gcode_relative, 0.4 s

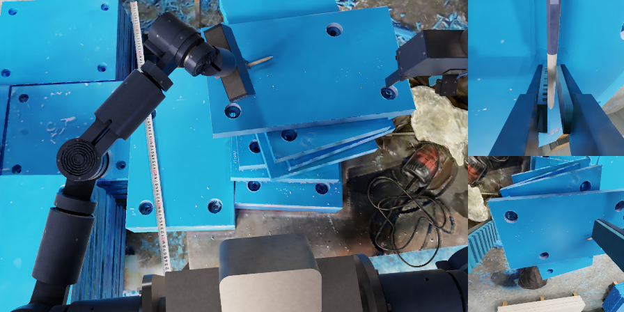R 377 -309 585, 16 15 -97, 0 99 15, 79. L 569 -27 347, 42 -31 -85, 90 28 34, 8. Camera 45 33 1269, 30 -1 -95, -8 -100 -1

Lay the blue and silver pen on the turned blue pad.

T1 G91 G1 X0.0 Y0.0 Z0.0 A0.0 B0.0 C0.0 S79.6
T2 G91 G1 X-0.8 Y-0.1 Z-1.6 A0.1 B0.0 C-0.2 S22.7
